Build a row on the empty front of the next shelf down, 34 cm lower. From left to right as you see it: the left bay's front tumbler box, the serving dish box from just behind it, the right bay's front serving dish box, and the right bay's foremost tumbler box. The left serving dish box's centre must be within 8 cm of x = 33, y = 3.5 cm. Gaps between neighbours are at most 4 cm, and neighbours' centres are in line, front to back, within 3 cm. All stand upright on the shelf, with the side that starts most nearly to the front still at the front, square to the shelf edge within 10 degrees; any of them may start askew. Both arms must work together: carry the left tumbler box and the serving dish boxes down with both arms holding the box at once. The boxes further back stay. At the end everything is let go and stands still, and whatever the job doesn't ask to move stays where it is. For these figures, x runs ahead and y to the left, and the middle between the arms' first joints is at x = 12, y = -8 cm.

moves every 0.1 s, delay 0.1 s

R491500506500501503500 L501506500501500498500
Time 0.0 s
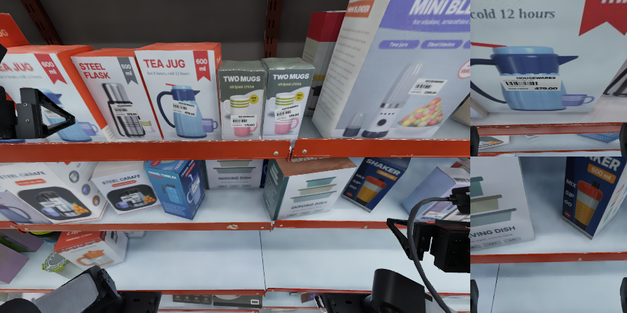C540 R591586295501554584600503498098 L416537319502555583600499499098

R483501512499501506500 L502512499501500497500
R472503518498502509500 L504518500503500495500
R464505522497504511500 L505520501504501493500
R466506521497506510500 L506520501504501492500
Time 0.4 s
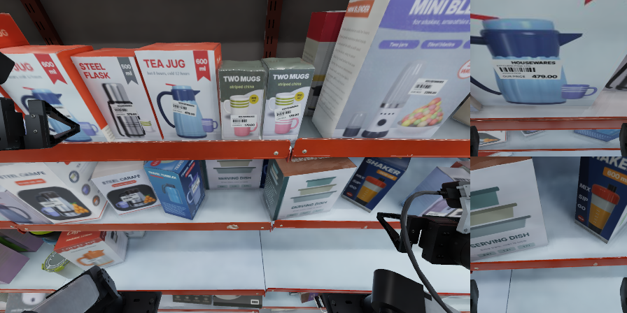C540 R585585299496553585599512498098 L416543319502555584600497500098

R466508519497505510500 L507519502505501492500
R464509518498505511500 L508520502506501491500
R461508519498507512500 L508522501506501490500
R475505515500509510500 L506514501504501492500
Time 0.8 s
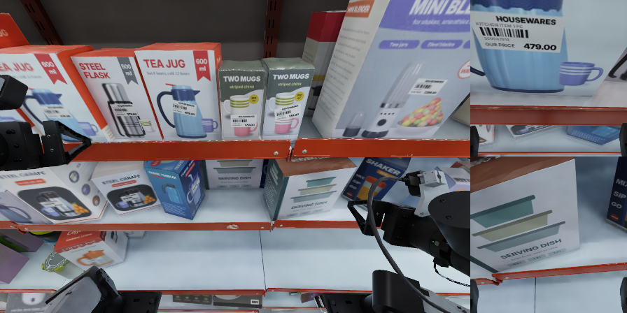C540 R573587305490554583597523497098 L417551318505552585600490500098

R478504515501511510500 L507514502505502492491
R473504515502509511500 L507517503506502492491
R464506518502509511500 L508523502506501491500
R477508512501507506500 L507514502505501493500
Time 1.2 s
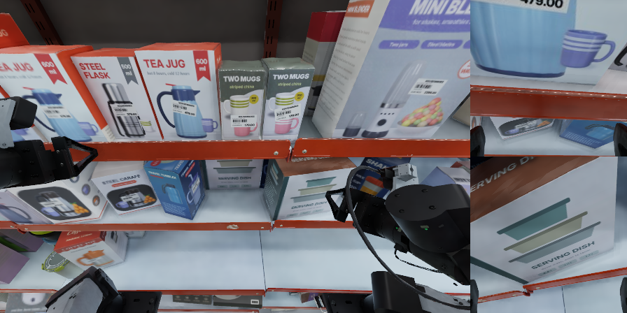C540 R562587310488552585592537491098 L418558319508548587599484500090

R478508511501508506488 L506514502505502492478
R472506513503508509488 L505517503506502492478
R468507514503508509494 L506519503506502491490
R469511513502509508494 L507519503507503491484
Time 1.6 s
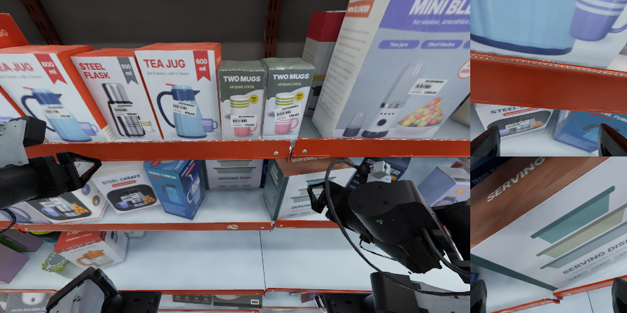C540 R551587314486549586587548487087 L419565319511545589597478499068

R468509512503509510494 L507519504507503490485
R468509512504509511491 L506520505507503490480
R470509511504509510494 L506519505507503490486
R472508510505509510492 L505518505506504489479
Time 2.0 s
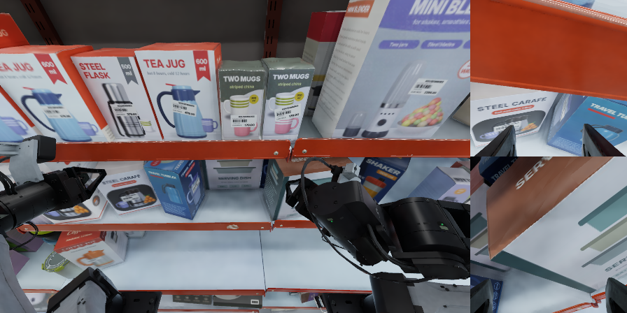C540 R538589319485545588579559483077 L420573320515539591596471496043

R471508510505509510494 L505518506506504489486
R472507510505508510492 L504517506507505489480
R472506510505508510495 L505517505506505489486
R470504510506508511493 L505517506506505489481
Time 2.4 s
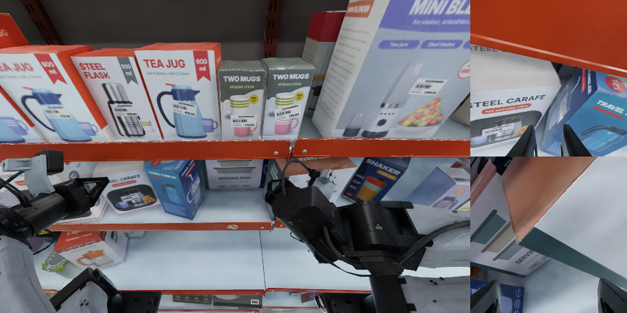C540 R527593322486540591570568480067 L420580322520533592593463492016

R469501510506508512495 L505516506506505490487
R466499512507508514500 L506519505506506488500
R463498513508508515500 L506520506506507487500
R474499509506507510500 L507514503504506489500
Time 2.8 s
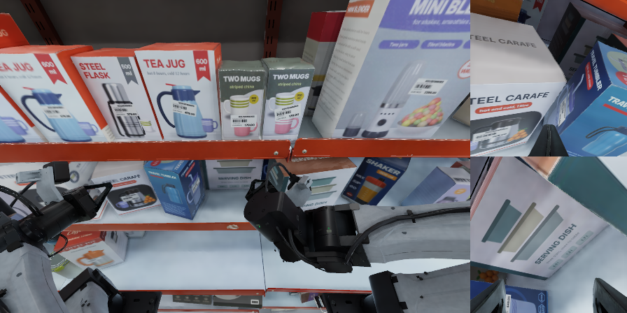C540 R515595326486533593558579481061 L419587324526525593590458487000

R474501508506507509500 L508513503503507489500
R469499510507507513500 L507513505504507490500
R471499509506506511500 L507514505503507490500
R471503509506506510500 L509516506500508488500
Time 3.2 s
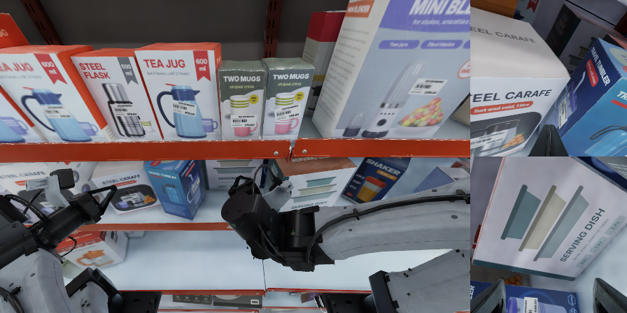C540 R505596330487526596546587483061 L419591326531518593587454480000

R470501509507506511500 L509515507500508489500
R470503508506506510500 L509515507499508489500
R476505506505506507500 L509513506498507489500
R480503505505505507500 L509509505498506491500
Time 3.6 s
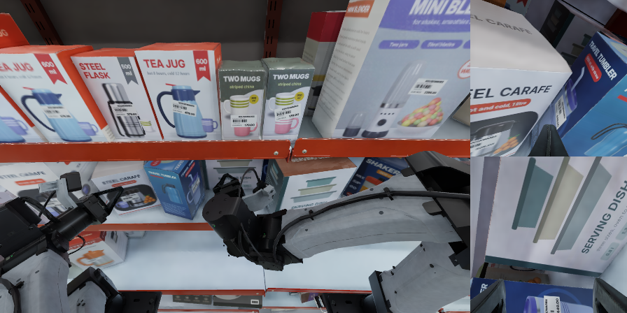C540 R495597333489518598534593487061 L421595329538515591583450474000

R483502504504504506500 L509507505498505492500
R486504502503504504500 L508507504498504494500
R487503502503503503500 L505507503497503494500
R491503500502502502500 L503507502497502495500
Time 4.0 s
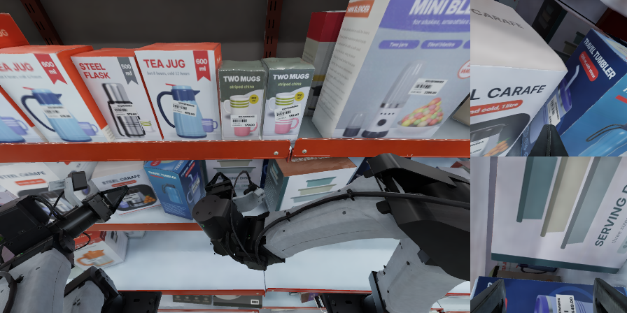C540 R489597335491513599525596490061 L423596331543513589579447469000

R492503500502502500500 L503506503498502497500
R491503500502502501500 L504505504499502497500
R489504501502502501500 L504506504499502497500
R489505501502502500500 L503507504498502496500
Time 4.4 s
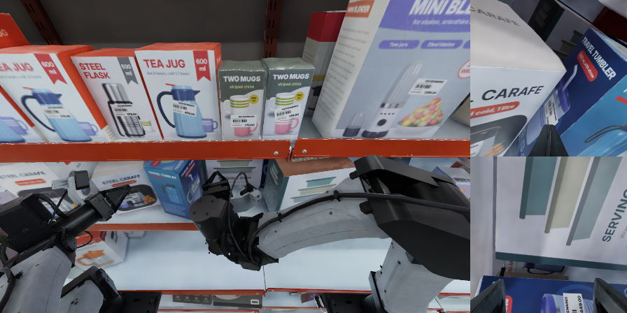C540 R487597336491511599521597491061 L424597332546512588577446467000

R492504500 L502506502497501497500
R495503499 L502505501497500497500
R496503498 L501504501
R496503498 L501503501
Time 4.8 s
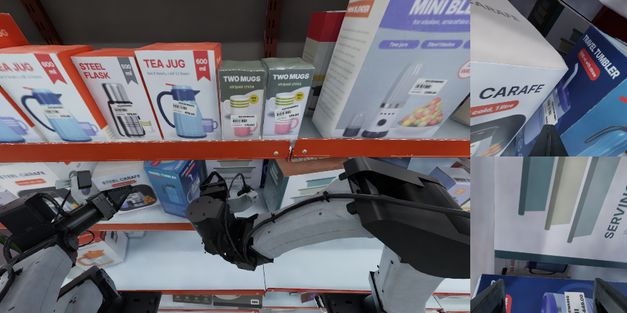C540 R486598337492510599520598492061 L424598332547512588576444467000

R496503498 L501502500
R496503498 L501502500
R496503498 L501502500
R497503498 L501502500
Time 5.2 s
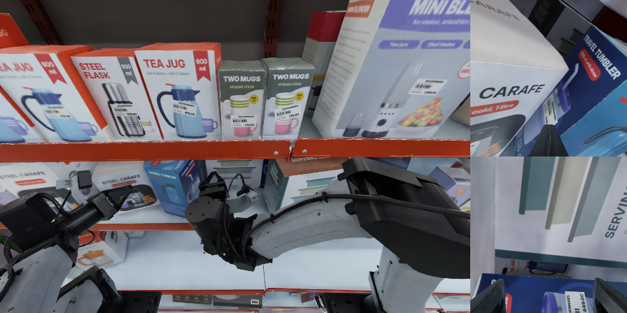C540 R485598336492510599520598492061 L424598332547512588576443468000

R499501499 L501502500
L501502500
L501502500
L501502500
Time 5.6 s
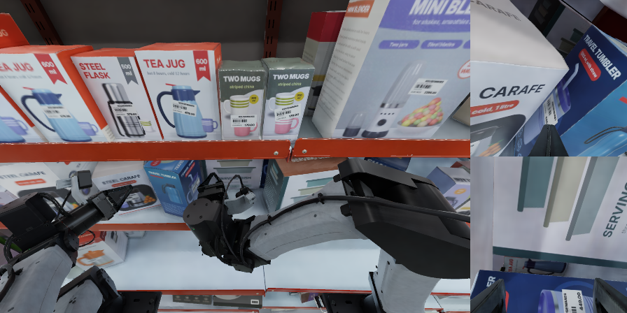C540 R485599336493509599522597492061 L425598332547512588576443468000

L500502500
hold
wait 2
R494501502501500502500 L503501503500502500500
R489502504502501505500 L506502506500503500500
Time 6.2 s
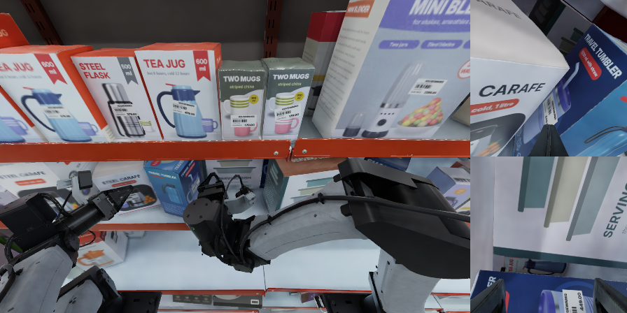C540 R485598336493509599521598493061 L425598333547512587575443468000

R483505505503502506500 L511503511499505498500
R480507506503502506500 L514504515498505497500
R481507506503502505500 L515504516497504496500
R484506505503502505500 L514504515496503496500
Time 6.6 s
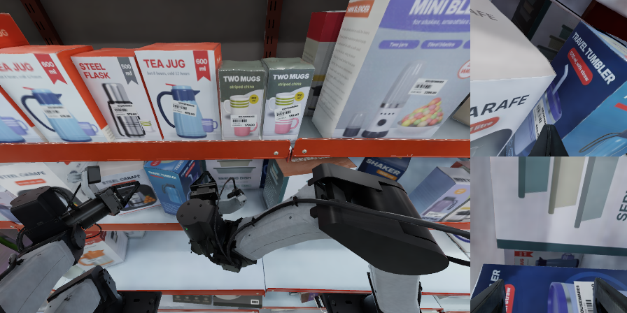C540 R478599338494504600511599496061 L429597336554511584573445460000

R490504503502502502500 L508504511497501497500
R493504502501501501500 L506503510497500498500
R494503502501501501500 L506501509
R493503502501500502500 L507499509499500499500
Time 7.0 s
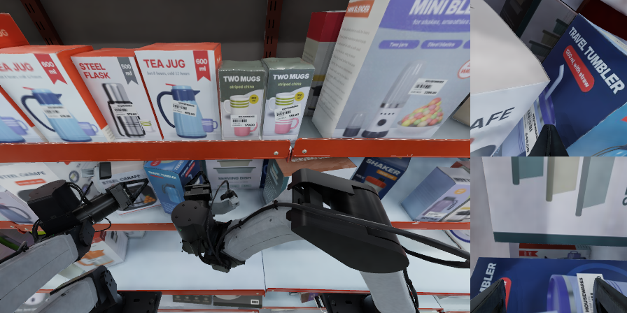C540 R475600340496501600505600499061 L434598339557512581570442458000

R494504501 L505498509
R495504501501500500500 L504499508499500499500
R495503501 L504498508
R495504501500500500500 L504497508500500500500
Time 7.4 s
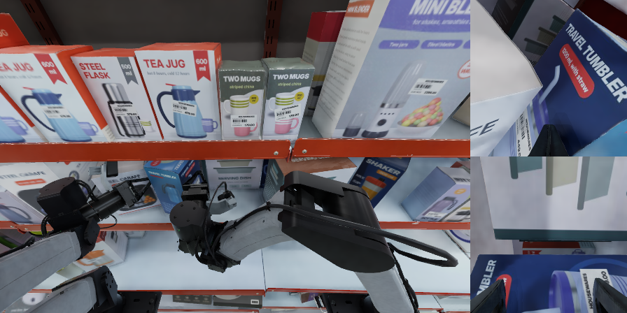C540 R473600340496500600502600500061 L437599341559512580569441458000

R496504501 L504495509
R496503500500500500500 L504494507502501501500
R498504500 L502493505
R498504500 L501493504
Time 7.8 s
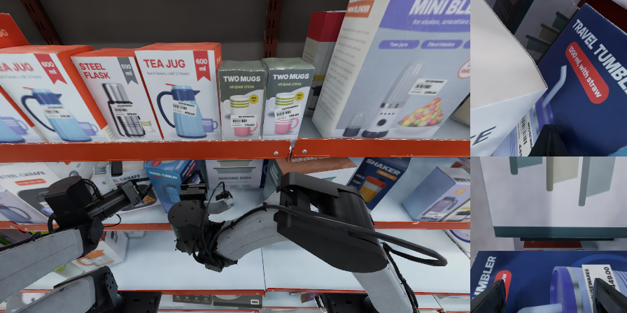C540 R472600341497499600501600501061 L438600343559513580569440459000

R499503500 L501492503
R499503500 L501492503
R499503500 L501492503
R499503500 L501492503
R499503500 L500492503
R499503500 L500492503
R499503500 L501492503
R499503500 L501492503
R499502500 L500492503
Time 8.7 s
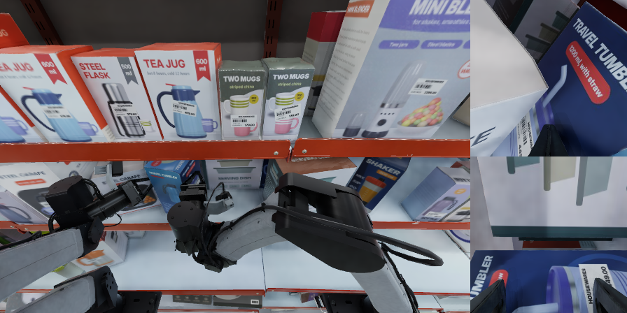C540 R471601341497499600502600501061 L438600343559513580569440459000

L500492503
L501492503
L500492503
R496501502499497500500 L505490514497494495500
R492502505498496501500 L511488525491486489500
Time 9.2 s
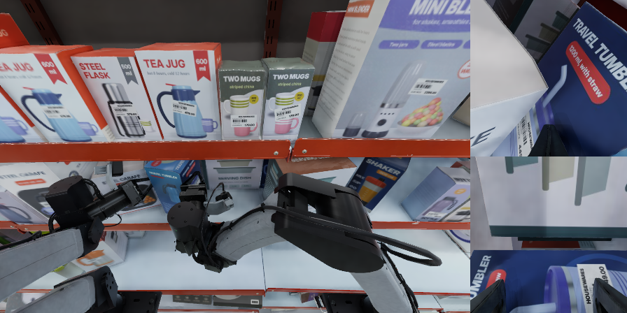C540 R471601341497500600502600500061 L438601343558513580569440460000

R483499502498491503500 L518487519491492487500
R473494500498485504500 L521485509493500486500
R466488495500481504500 L526482498498510489500
R461484492500478505500 L531480492501517491500
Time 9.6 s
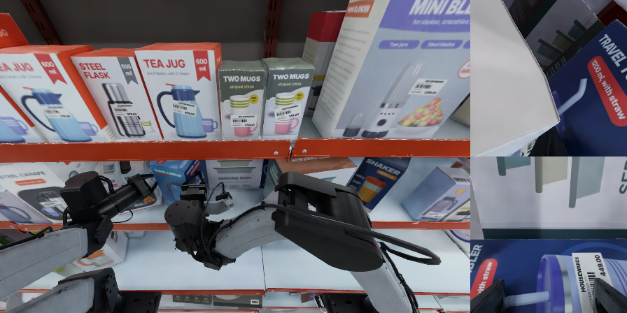C540 R472602342498501600501600499061 L441601348549517586568431474000

R463461492502476506500 L530459487502518479500
R465438494502475508500 L529439484502518467500
R464433491502472508500 L529436482500518462500
R463434487503470509500 L530443479498518462500
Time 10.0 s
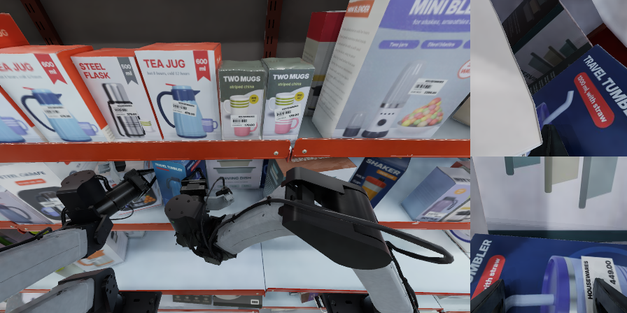C540 R472598343496502600502600498061 L440594348548507588555420476000

R461450482503471509500 L531464480496519473500
R461462480502472507500 L531479481496520484500
R466468470502471506500 L532487472497521491500
R470469460501469506500 L534487461499521493500
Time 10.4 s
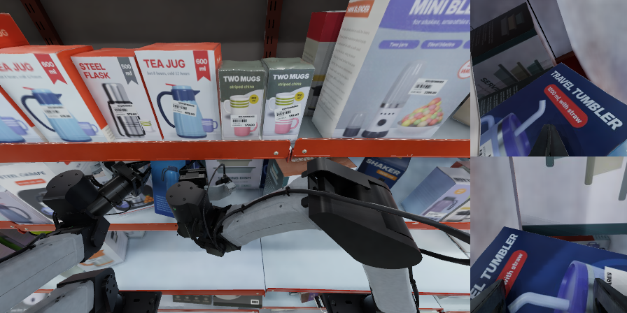C540 R471590344490502599499600498061 L440585347547496588532408479000

R475470450500469507500 L536483450502523496500
R478471444500470508500 L536482446503524499500
R480473441499471508500 L536484442504525502500
R481476439499471507500 L535486439504525505500
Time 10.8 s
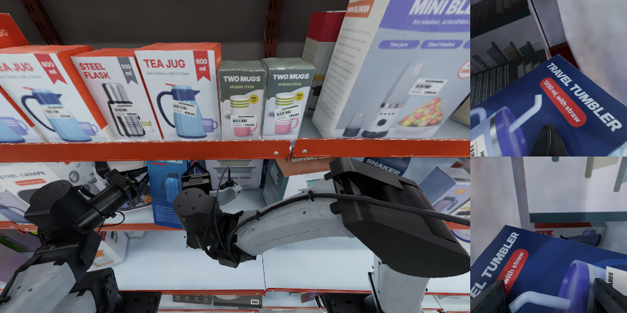C540 R473589335480503598500600497061 L443584336551497586525405481000

R480477441499470508500 L533487441505524510500
R480477443498470509500 L531485444506523515500
R479475446498471511500 L530477447510524521500
R480477448497472511500 L530476449512524525500
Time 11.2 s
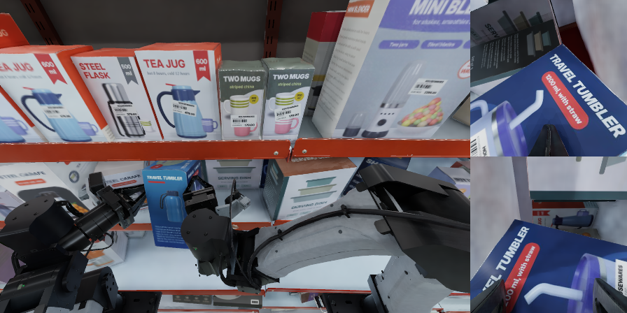C540 R474588323469504595502600496061 L445587323555507583529405489000

R480484451497473510500 L530477453515524527500
R481486453497474510500 L529477456518524527500
R480489457496474510500 L527478464518525526500
R479490461496474509500 L524477472519525524500
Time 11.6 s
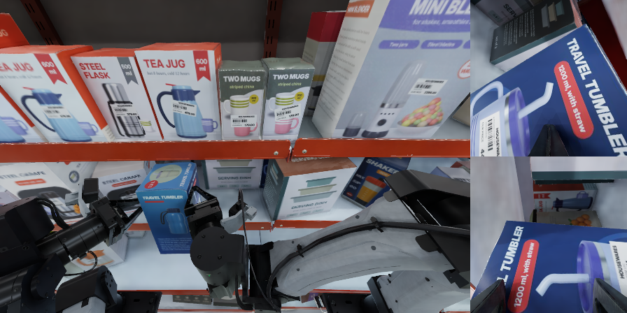C540 R475588314460505592501600495061 L447589313555526579550414493000

R477494467496474509500 L520479479520526523500
R475497470496474508500 L516481485519525521500
R471500472496474507500 L511484491520525521500
R469502472496473507500 L507488495519524520500
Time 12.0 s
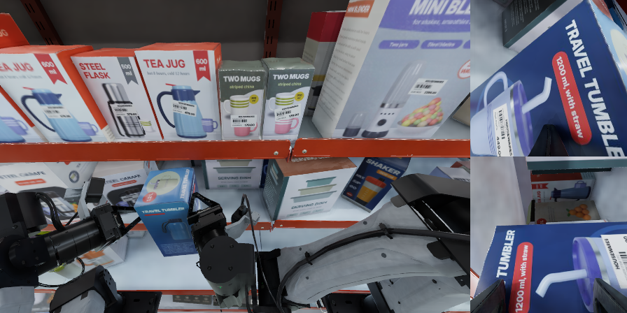C540 R476589311455505589499600495061 L448590308559539571567427485000

R464506472496473507500 L501495497517524520500
R461509473496472507500 L497502499515523520500
R456514473496471507500 L492511499513525520500
R452519472496470506500 L490519497511527520500
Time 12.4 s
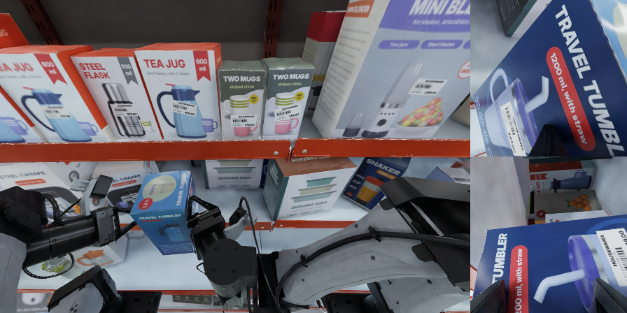C540 R474591310450503587496600494061 L446593307563548561575441469000

R449527472496469505500 L486527495509532518500
R445533471496467504500 L483534493508536517500
R443542472496467503500 L483542491506541511500
R443548474496467502500 L485547488505544507500
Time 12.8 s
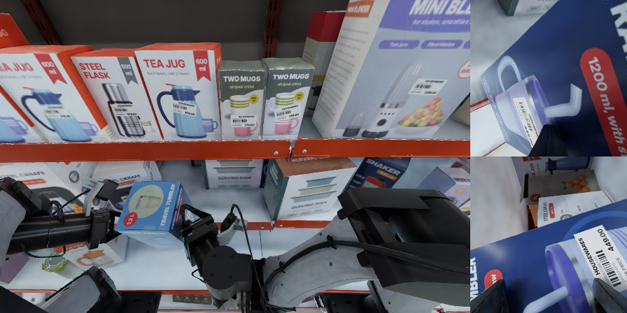C540 R467598308442500582492599494060 L439602307570557544571453448000

R443556474497468502500 L487555484503540501500
R443561476498468501500 L489558481502535497500
R445563478499469501500 L493558481501522494500
R445560479499470501500 L496556483499511492500
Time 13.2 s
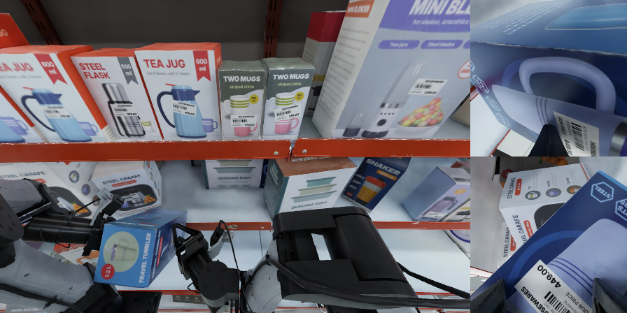C540 R459616307434499575490599493060 L430622307578560517550455427000

R442562472499469500500 L493556485497499492500
R439562468499469499500 L491556488496492490500
R441556465499471500500 L494555492496484485500
R452556469500477499500 L492554499498479483500
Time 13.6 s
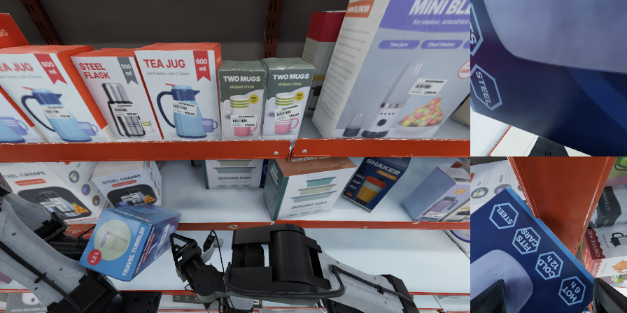C540 R449638308427500569491599491061 L426643304583553519549448430000

R469545486499490501500 L493546504499477482500
R480534501499500502500 L493539508500476481500
R489521515499505502500 L494528520502473482500
R495514524500507501500 L495522530503471483500
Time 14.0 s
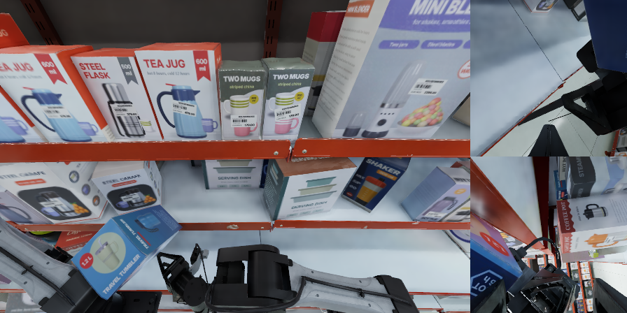C540 R438655304420501560493599490061 L425659304585537537552433447000

R499509534500509501500 L495516538503469482500
R501508541500510501500 L493514542503467480500
R502515537500510501500 L492518537503468482500
R502521526500510501500 L491523529503471483500
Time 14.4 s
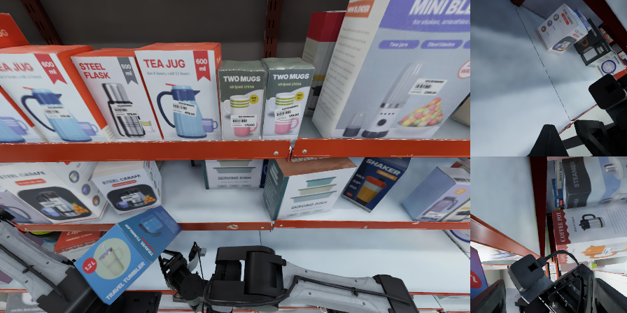C540 R436659310423500564491599490061 L426668312577522560553426460000

R501531514500508499500 L491527520504477487500
R502537509500507498500 L492531515505483493500
R504537506500505497500 L493529510505489498500
R507537503500504495500 L494526506503493500500
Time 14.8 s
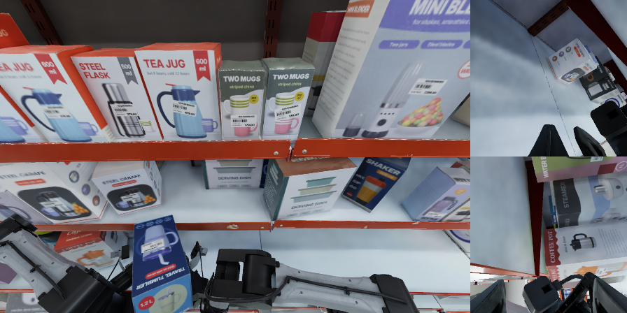C540 R436670315428500569491599491061 L426678317566512574551420468000

R507525504500504495500 L494516504503496502500
R506514504500503496500 L494508504502497502500
R517515510500508495500 L482502509505493503500
R527520517500513493500 L471500515508488505500
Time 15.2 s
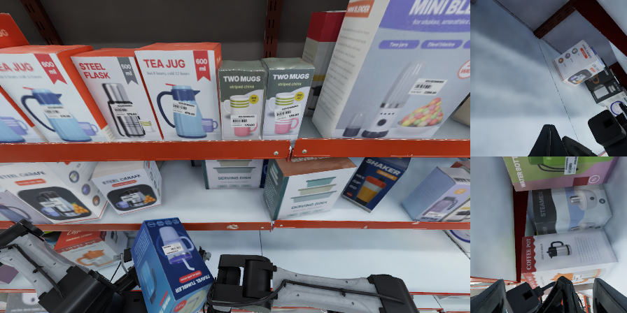C540 R438679316430504571496599491061 L425682318564512576553421468000

R539515513502518493500 L460496511508484506500
R548508508504520495500 L453492504507481506500
R538502504504516496500 L461493502506485506500
R522502502502510496500 L474497503505492508500
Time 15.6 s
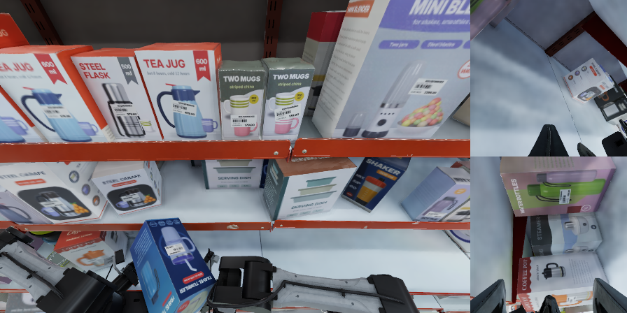C540 R448682319441505580499600493061 L417681319552509585557423473000

R511501502501506497500 L484498504504497507500
R508499503501504499500 L488498504503498505500
R506499502501503499500 L488499503503498505500
R505499501 L488498504503498504500
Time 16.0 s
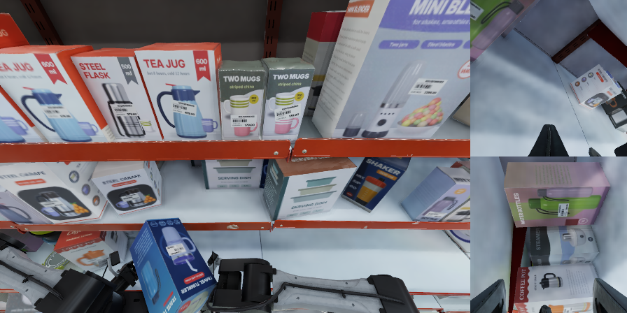C540 R451682319445505584500600495061 L414681319550509586560424474000

R504499501 L488499504503498504500
R504500501 L489499503502498504500
R504500500 L489499503502498504500
R504500500 L490499503502498504500
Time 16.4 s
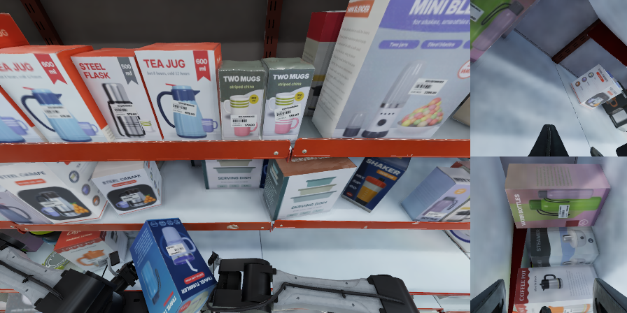C540 R451682319446505584501600495061 L414681319550509586560425473000

R504499500 L490499503502498504500
R504500500 L490498503502498503500
R504500501 L490498503502498503500
R504500501 L490498503502498503500
R504500500 L490498503502498503500
R504499500 L490498503502498503500
R504500501 L490498503502498503500
R504500501 L490498503502498503500
R504499501 L491499503502498503500
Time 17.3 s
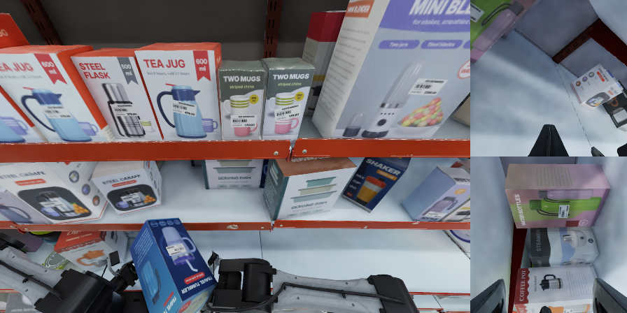C540 R451682319446505584501600495061 L414681319549509586561425473000

R504500500 L492499503502498503500
R504500501 L495499502
R504499501 L497500501
R504500501 L497500501
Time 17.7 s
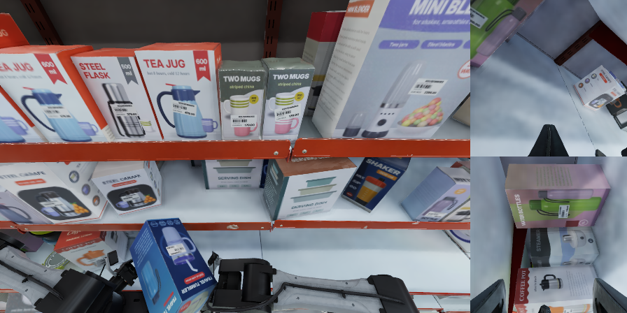C540 R451682319446505584501600495061 L412681320548509587562427473000

R504500500 L497500501
R504500500 L497500501
R504500501 L497500501
R504500501 L497500501
R504500501 L498500500
R504500500
R504500500
R503500500
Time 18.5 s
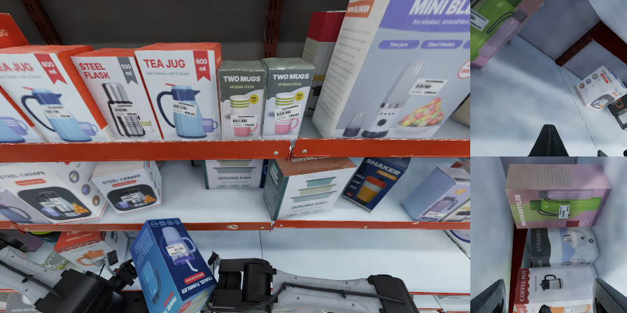C540 R451682319446504584501600495061 L412681320548509587563428472000

R503500500
R503500500
R503500500
R503500500
R503500500 L500494498497503499500
R503500500 L500488496495506499500
L501477492490510497500
L506469487486514495500
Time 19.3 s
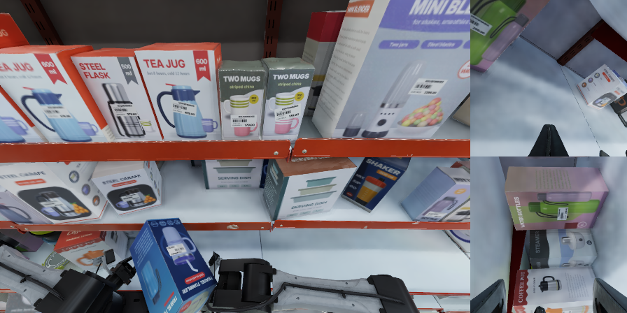C540 R452683319447505584501600495061 L409678320549511586565429472000

R499498500 L509466483482516494500
R499498500 L510467480480517494500
R499498500 L512469479479516495500
R499498500 L513471479479515496500
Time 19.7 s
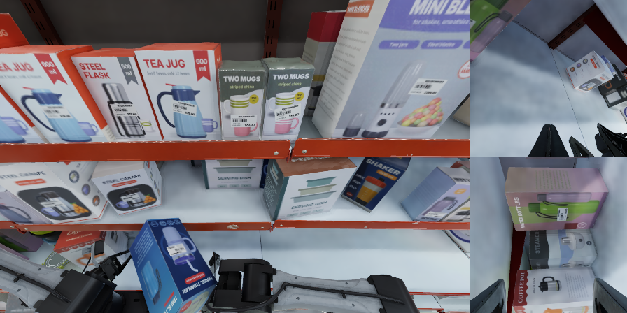C540 R452683319447505585502600495061 L407666317560522577561425474000

R499498500 L514473479480514497500
R499498500 L513474480480513498500
R499498500 L514475480480513500500
R499498500 L513475481480512501500
